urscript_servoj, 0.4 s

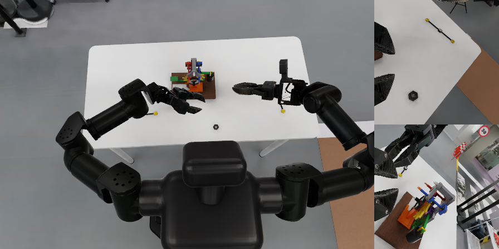R joints -38 -72 45 -105 -91 34 33, 456 -152 242, 28 89 -35, 67 -44 -59, 17. L joints -58 53 -73 -111 6 0 -47, 408 -8 170, 4 -74 -67, -73 43 -52, 32. Camera -24 57 1250, 30 0 -95, -2 -100 -1
servoj([-0.6668, -1.2576, 0.7826, -1.8282, -1.5850, 0.5912, 0.5777]) # right
rq_move(210) # right
servoj([-1.0209, 0.9188, -1.2813, -1.9342, 0.1131, 0.0059, -0.8182]) # left
rq_move(169) # left

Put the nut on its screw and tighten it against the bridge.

rq_move(208) # right
servoj([-1.1547, 0.7290, -1.3770, -1.8806, 0.0215, 0.1293, -1.0752]) # left
